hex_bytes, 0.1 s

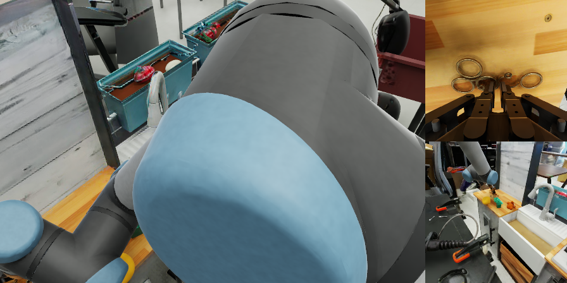R -344 671 312, -31 91 26, -73 -6 -68, 8. Camera 807, 0 72 69, 100 0 0

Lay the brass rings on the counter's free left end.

7F68007E68008008006FD
